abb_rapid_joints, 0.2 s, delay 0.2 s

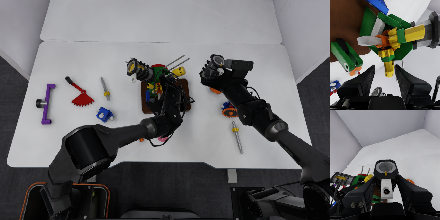R joints 19 84 -45 4 -9 14, 410 -175 223, 85 28 -44, 15 -94 -31, 54. L joints -54 120 -77 -89 -43 -64, 406 -38 145, 88 -11 -46, 45 51 74, 52. Camera -1 3 849, 39 -1 -92, 1 -100 2
T_ROB_R: MoveAbsJ [19.3,84.4,-44.7,4.4,-9.3,14.1], vmax, fine, tool0;
T_ROB_R: g_MoveTo 53.9;
T_ROB_L: MoveAbsJ [-54.4,120.5,-76.5,-89.1,-42.9,-63.8], vmax, fine, tool0;
T_ROB_L: g_MoveTo 52.4;

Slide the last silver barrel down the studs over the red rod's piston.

T_ROB_R: MoveAbsJ [22.5,86.5,-47.9,7.6,-17.5,29.7], vmax, fine, tool0;
T_ROB_R: g_MoveTo 12.9;
T_ROB_L: MoveAbsJ [-55.3,121.5,-78.3,-87.9,-46.9,-64.6], vmax, fine, tool0;
T_ROB_L: g_MoveTo 51.6;
